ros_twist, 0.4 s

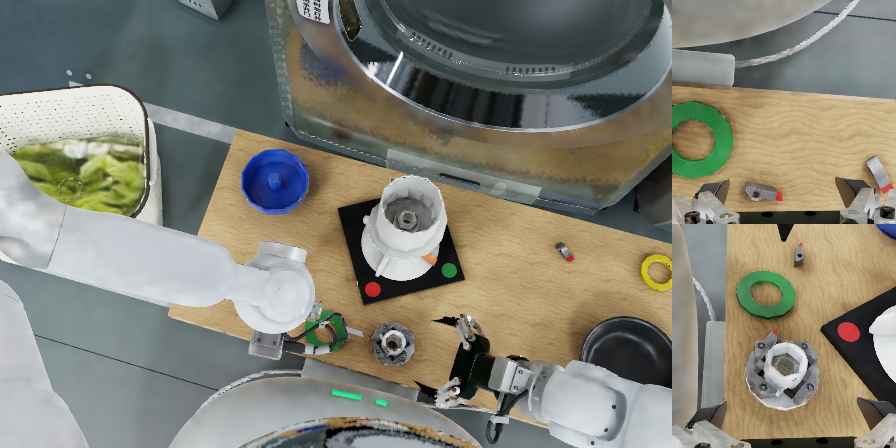R 290 -73 194, 18 61 -77, 98 -6 17, 96. L 302 165 185, 14 8 -99, -8 99 7, 80. Camera 105 22 1264, 31 8 -95, 26 -97 0

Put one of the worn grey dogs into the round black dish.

right_twist: {linear: {x: 0.016, y: 0.012, z: 0.006}, angular: {x: -0.49, y: -0.16, z: 0.41}}
right_gripper: {position: 0.096}
left_twist: {linear: {x: 0.013, y: 0.129, z: -0.014}, angular: {x: 0.02, y: -0.29, z: 0.58}}
left_gripper: {position: 0.081}
